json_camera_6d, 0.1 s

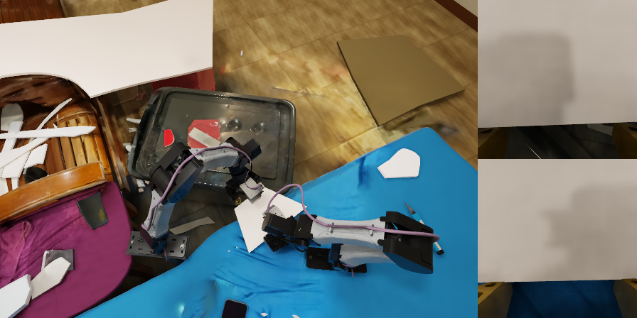R 144 267 959, -16 25 96, 80 -54 27, 74. L 32 136 1016, 27 73 63, -78 55 -30, 75. Camera 1029, 1 -46 -89
{"right": {"position": [0.144, 0.267, 0.959], "rotation": [-0.583, -0.804, 0.115, 0.798, -0.539, 0.270], "gripper": 0.074}, "left": {"position": [0.032, 0.136, 1.016], "rotation": [0.561, 0.408, -0.720, -0.783, 0.545, -0.301], "gripper": 0.075}}

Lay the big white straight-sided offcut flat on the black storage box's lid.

{"right": {"position": [0.129, 0.246, 0.950], "rotation": [-0.558, -0.829, 0.038, 0.803, -0.529, 0.274], "gripper": 0.075}, "left": {"position": [0.030, 0.129, 1.021], "rotation": [0.562, 0.420, -0.713, -0.784, 0.547, -0.295], "gripper": 0.074}}
